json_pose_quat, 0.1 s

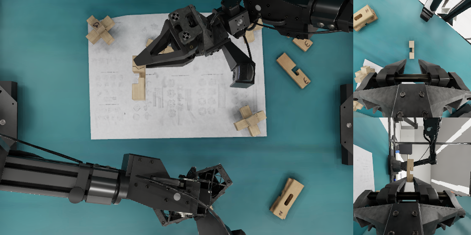R 97 60 230, -50 87 0, 1 1 100, 19. L -152 -36 70, -21 -14 -97, -54 84 -1, 38. Camera -4 6 698, 2 0 -100, 1 -100 0
{"right": {"position": [0.097, 0.060, 0.230], "rotation": [0.187, 0.179, -0.686, -0.680], "gripper": 0.019}, "left": {"position": [-0.152, -0.036, 0.070], "rotation": [0.123, 0.277, -0.952, 0.039], "gripper": 0.038}}

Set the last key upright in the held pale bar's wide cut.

{"right": {"position": [0.096, 0.060, 0.232], "rotation": [0.186, 0.180, -0.685, -0.682], "gripper": 0.000}, "left": {"position": [-0.154, -0.035, 0.064], "rotation": [0.124, 0.285, -0.950, 0.035], "gripper": 0.040}}
